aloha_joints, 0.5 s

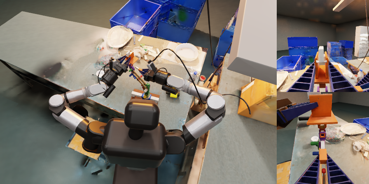R joints -128 -78 111 -115 9 -2 34, 484 2 363, 54 79 -30, 83 -56 -1, 16. L joints -66 83 -55 -125 -32 33 -34, 527 94 452, 80 -54 26, -56 -83 3, 28. Camera -172 -22 1221, 49 3 -87, 8 -100 1
[-1.158, 1.455, -0.967, -2.184, -0.567, 0.579, -0.585, 0.27, -2.228, -1.365, 1.938, -2.006, 0.151, -0.033, 0.595, 0.15]

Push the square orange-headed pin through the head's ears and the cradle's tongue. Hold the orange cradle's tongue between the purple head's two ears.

[-1.137, 1.447, -0.970, -2.183, -0.592, 0.580, -0.588, 0.00, -2.228, -1.365, 1.938, -2.006, 0.151, -0.033, 0.595, 0.00]
